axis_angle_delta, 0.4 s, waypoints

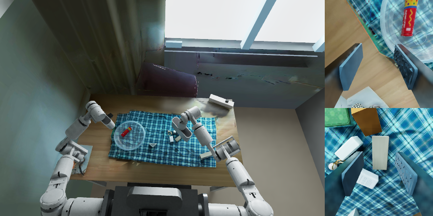R 483 -134 47, 1 0 -100, -76 -65 -1, 43. L 512 354 133, 8 -6 -99, -63 -77 -1, 41. Camera 22 -21 1288, 49 1 -87, 4 -100 1

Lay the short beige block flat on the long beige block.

right position: 0.0 -0.1 -2.5; rotation: 0.03 0.63 -0.77 0.8; gripper: 4.3
left position: 0.0 0.0 0.0; gripper: 4.1
